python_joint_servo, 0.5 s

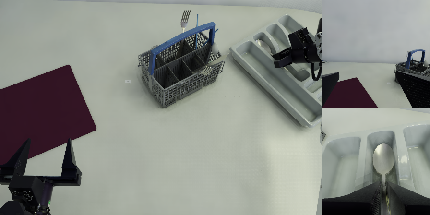R joints -14 159 142 -44 -32 -37, 622 -353 36, 50 41 -76, 54 -84 -9, 9. L joints 2 0 1 -1 1 -2, 242 290 214, 100 -2 -3, -2 -100 4, 88. Camera 13 50 833, 46 -2 -89, -1 -100 2
right.servo_j([-0.243, 2.776, 2.483, -0.768, -0.554, -0.641])
right.gripper.move(0.009)
left.servo_j([0.027, 0.001, 0.011, -0.019, 0.021, -0.032])
left.gripper.move(0.088)

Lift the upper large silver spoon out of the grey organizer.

right.servo_j([-0.243, 2.776, 2.483, -0.767, -0.554, -0.641])
right.gripper.move(0.000)
